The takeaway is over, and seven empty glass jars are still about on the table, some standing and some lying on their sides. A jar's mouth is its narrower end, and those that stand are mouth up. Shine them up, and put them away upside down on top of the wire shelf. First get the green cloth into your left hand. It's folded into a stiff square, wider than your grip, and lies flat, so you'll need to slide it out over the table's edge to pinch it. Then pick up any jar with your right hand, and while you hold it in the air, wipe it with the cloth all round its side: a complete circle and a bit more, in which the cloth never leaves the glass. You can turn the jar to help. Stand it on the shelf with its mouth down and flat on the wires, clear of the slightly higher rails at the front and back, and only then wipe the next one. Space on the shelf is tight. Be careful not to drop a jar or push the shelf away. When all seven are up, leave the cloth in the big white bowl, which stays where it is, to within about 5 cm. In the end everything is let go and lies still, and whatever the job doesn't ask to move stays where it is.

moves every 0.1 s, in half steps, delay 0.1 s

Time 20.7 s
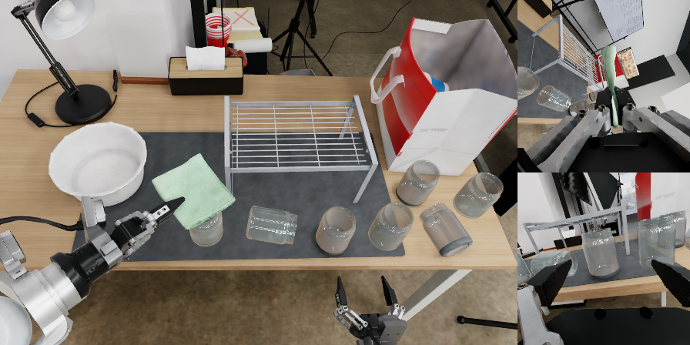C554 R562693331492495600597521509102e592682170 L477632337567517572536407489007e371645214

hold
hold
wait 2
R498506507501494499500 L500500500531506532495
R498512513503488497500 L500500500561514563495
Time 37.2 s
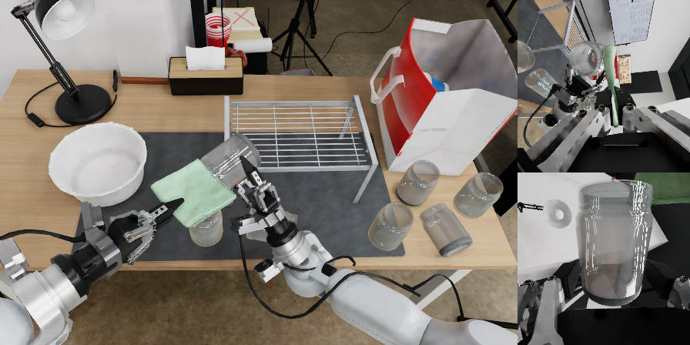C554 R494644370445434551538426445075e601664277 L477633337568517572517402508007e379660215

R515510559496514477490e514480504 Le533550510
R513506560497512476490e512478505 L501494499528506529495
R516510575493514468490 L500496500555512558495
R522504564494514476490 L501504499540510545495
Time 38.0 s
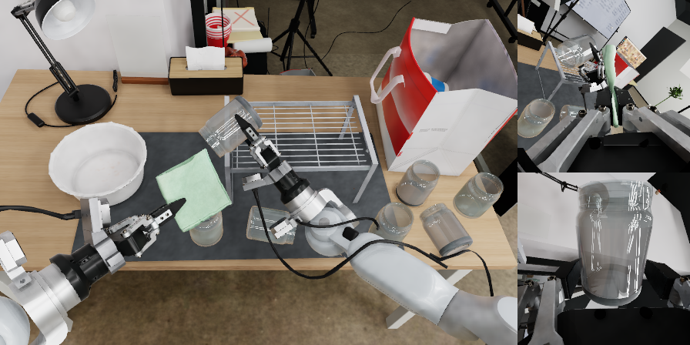C554 R495640392434457562502417444075e605650283 L478630336568516572560432458006e377658215

R519516566498516464490 L491510508560510567495
R524502575501518462490 L494512505566512575495
R526502571504518462490 L494508505568512573495e473422494
R525508564505518463490 L492502509569512572495e473414497
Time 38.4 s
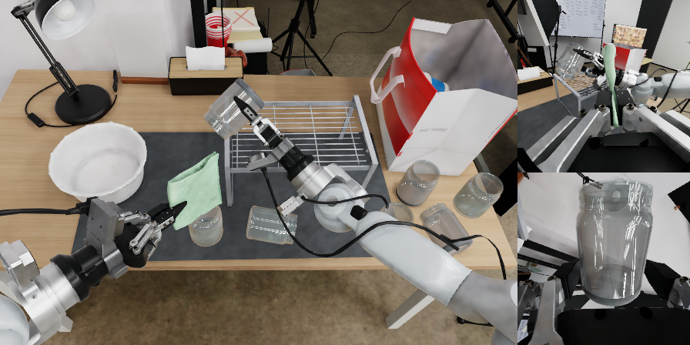C554 R496639402431471567479420444075e605641286 L478631336568516572573489433006e371644214

R523510559505520463490 L492504509568512573495
R522514552505520463490 L492498509569512572495
R521512548506520465490e495472510 L492492509571512571495
R523516544506522465490e495476507 L495490510572512569495
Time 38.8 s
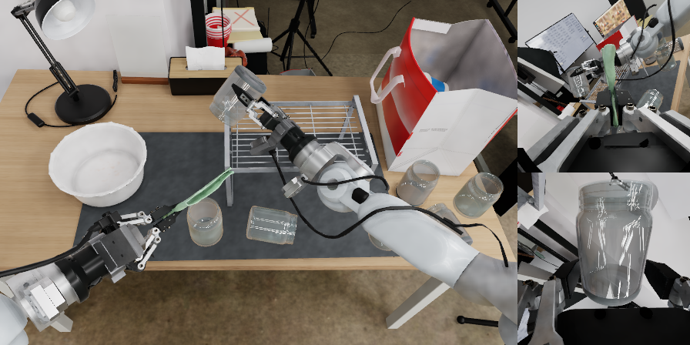C554 R497639411433485573454432443075e604633289 L478633335568518572550561438006e367629213

R523516538505522466490 L498488510571514568495
R522516528506522468490 L501484507571516568495
R518518524508522466490 L500480508574516568495
R517524519505522466490 L501480507575516567495
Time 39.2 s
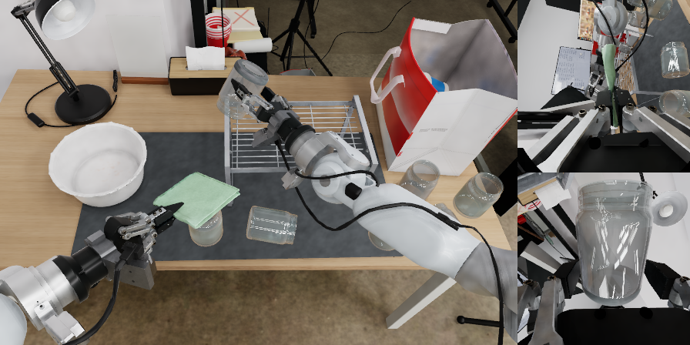C554 R499640417441495581432449447075e603627291 L477634335567518572498597477006e367624214

R517520517505522466490 L505480506574516565495
R517520517505520466490 L508478503573518567495
R519520518505520466490 L511476501573520567495
R521524521503520465490 L513476499573520567495
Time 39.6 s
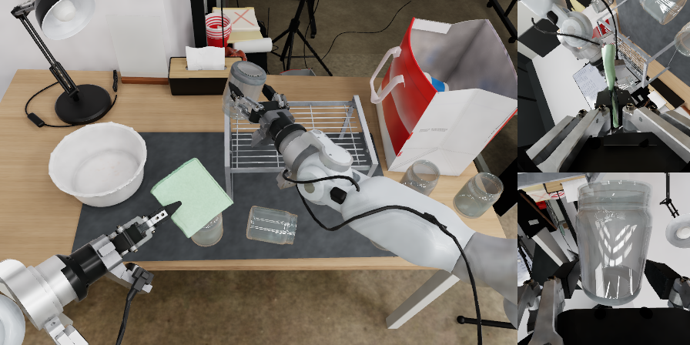C554 R499643419452504587416469455075e600620293 L476634336566518573446579529006e366623213

R521524521503520465490 L514480495573522567495
R523526525502520463490 L516480494573522567495
R522530531502518463490 L516484494571522568495
R525530531501514477490e475502511 L520484493555520553495
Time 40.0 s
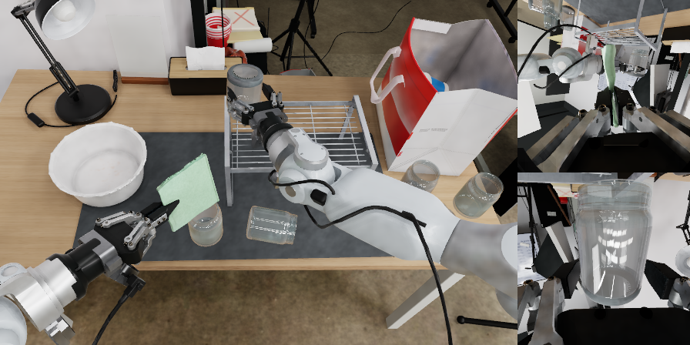C554 R498647421463513592407493464075e594615296 L475634337566518573425517564006e366621213

R529528530499510493490 L520484493536516532495
R531530526500508500490 L519486491527512521495
R527528521 L519488491522510515495
R526526520 L520488490519510515495
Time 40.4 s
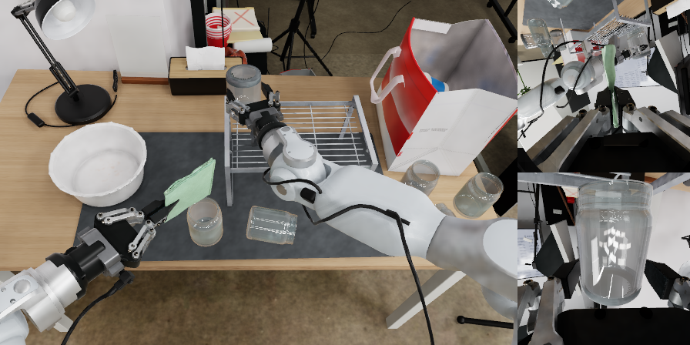C554 R499650425466514593406499466075e590615298 L475634337566518573429480568006e366621213

R527526519499506499490 L520488490519512515495
R527522519499506499490 L519488491516510509495
R527522516499506499490 L517490493508508500495
R526522511499506499490 L517492493503506497495
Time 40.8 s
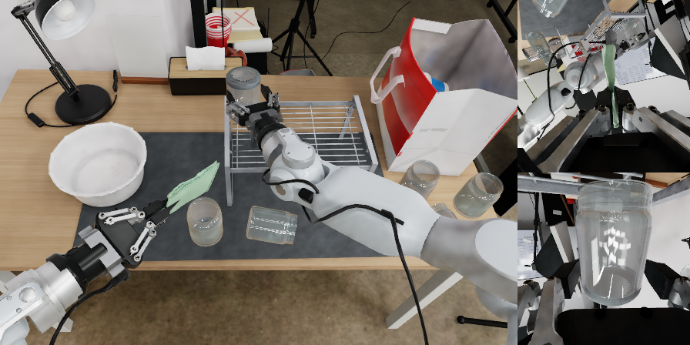C554 R498653426466514593406499466075e589617299 L475633337566517573434465567006e366621213

R528518510499506499490 L517494493500506497495
R525514510500506500490 L517492493500506497495
R526510511500506500490 L519490491502508496495
R526512511499506499490 L512492495
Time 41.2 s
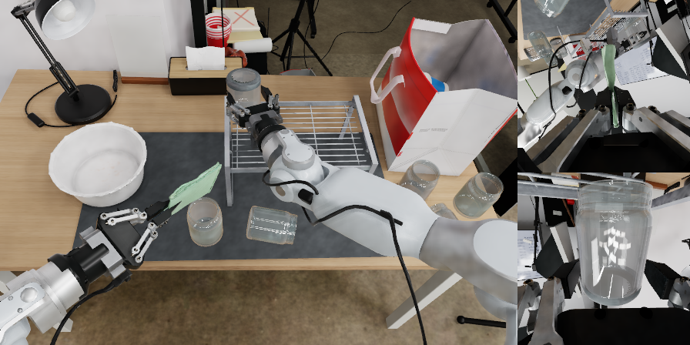C554 R499654426466514593406499466075e589617299 L477633337567517572435466568006e366622214

R526510511499506499490 L504496499
R526508511500506500490 L504498499
R521508508
R514508504
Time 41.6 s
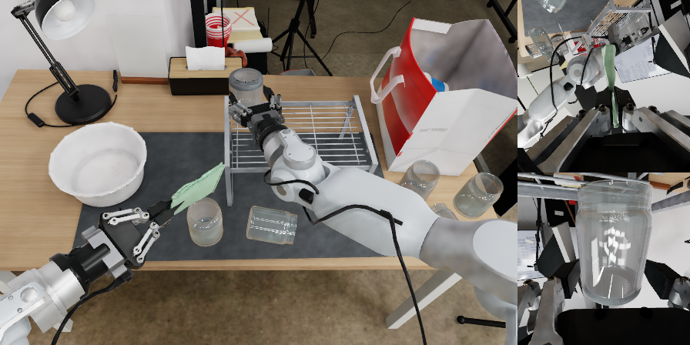C554 R500654427467514593406499467075e589618299 L478632336568516571436466569006e366623214

R507504502
R504502502
hold
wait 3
R501500499500500500514 L500500500512502513495
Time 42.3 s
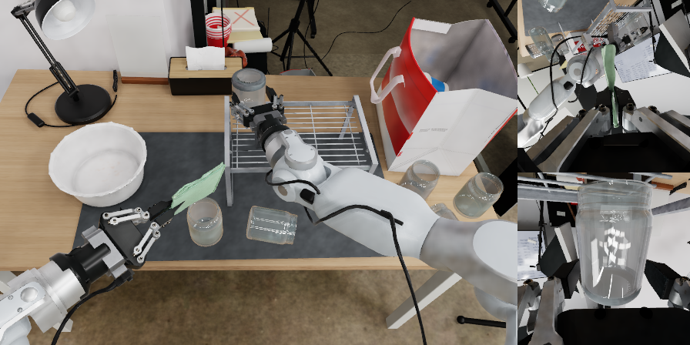C554 R502655428468514594405499468075e589618299 L478632336568516571436466569006e366623214

R501500499500500500513 L500500500524504527495
R500500497500500500512 L501500499528506529495
R496500496 L504502496528508529495
R503484479 L502504496525508528495
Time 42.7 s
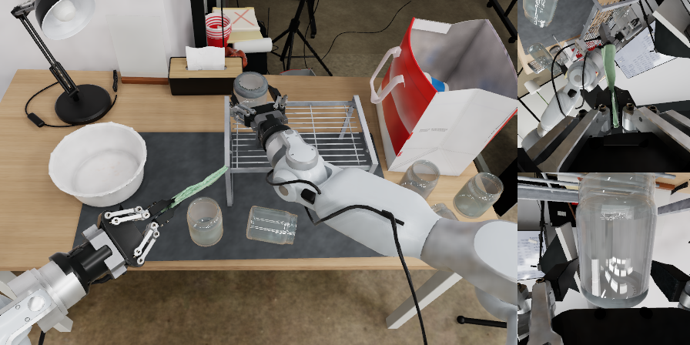C554 R502655428469514594405499468087e590617298 L477632337568516572446444563006e366623214

R509468462 L502502496525508528495
R508458455 L501502499523506525495
R502462458 L500502500517504519495
R501470465 L501500499512504513495
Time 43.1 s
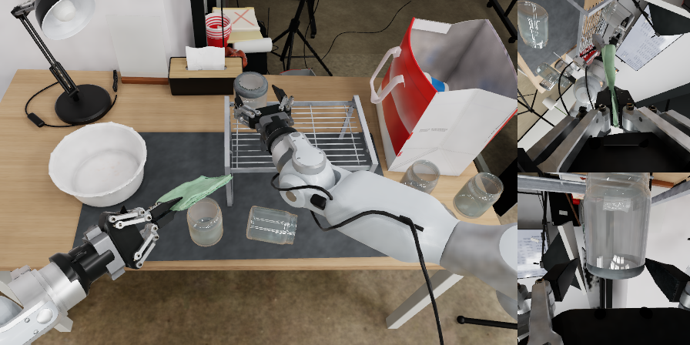C554 R505650421469515594405499469087e595614296 L477632337568516572462424553006e366622214

R500474470 L501502499509502510495
R498482477 L500502500507502507495
R498484483 L501502499508502509495
R499486484 L501502499509502510495
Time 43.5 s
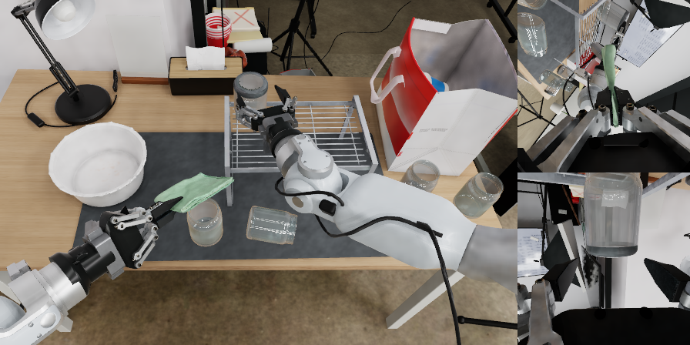C554 R506646417469514594405499469087e599612294 L477632337568517572469418548006e366622214

R501486486 L503502497508502509495
R499486487 L504500496508504509495
R499488487 L503500497508504509495
R499486484 L501500499509502508495
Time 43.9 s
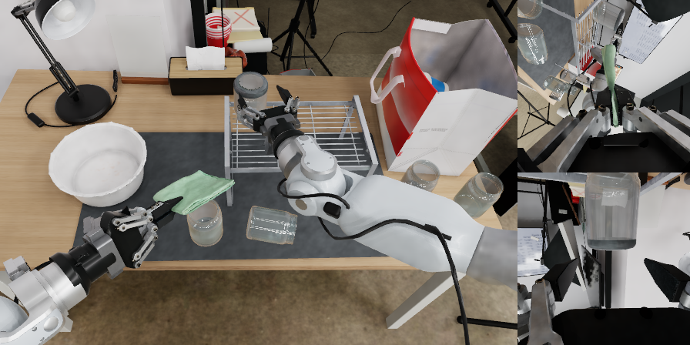C554 R507644414469515594405499469087e601611292 L477632337568517572476413543006e366622214

R499492490 L501502499504502504495
R498494494 L502504496
R497498497
R497498497
